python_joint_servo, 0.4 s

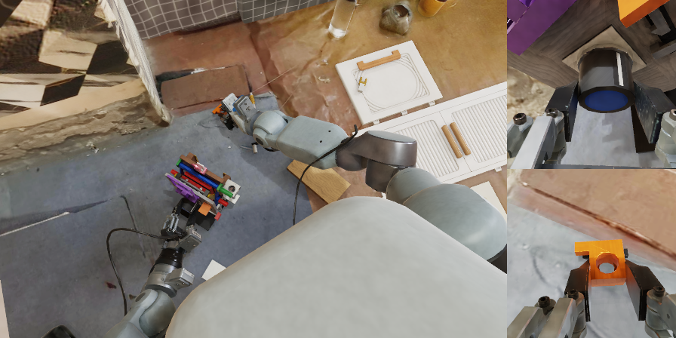R joints -34 69 -27 45 50 -7 6, 621 -179 30, 69 17 -70, 25 -97 1, 28. L joints 57 -41 39 -92 12 -3 -22, 370 64 160, 70 -60 -38, -66 -34 -67, 43. Camera 98 18 1202, 25 -15 -96, -52 -85 0
right.servo_j([-0.601, 1.202, -0.474, 0.789, 0.867, -0.123, 0.099])
right.gripper.move(0.028)
left.servo_j([1.000, -0.712, 0.679, -1.600, 0.201, -0.061, -0.389])
left.gripper.move(0.043)

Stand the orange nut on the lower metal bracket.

right.servo_j([-0.623, 1.100, -0.440, 1.031, 0.899, -0.233, 0.176])
right.gripper.move(0.016)
left.gripper.move(0.029)
